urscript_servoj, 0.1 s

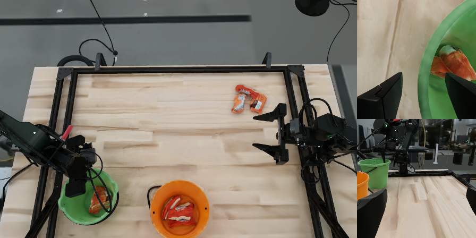R joints -2 0 2 -1 3 -3, 24 -217 205, 10 99 1, 99 -10 3, 80. L joints -29 50 39 -61 -6 -40, -74 296 120, -8 -32 -94, -98 -16 13, 41. Camera -288 21 1040, 39 0 -92, -1 -100 0
servoj([-0.0424, -0.0003, 0.0305, -0.0160, 0.0550, -0.0468]) # right
rq_move(0) # right
servoj([-0.5124, 0.8810, 0.6782, -1.0571, -0.1000, -0.6923]) # left
rq_move(124) # left

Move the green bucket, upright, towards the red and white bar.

rq_move(144) # left
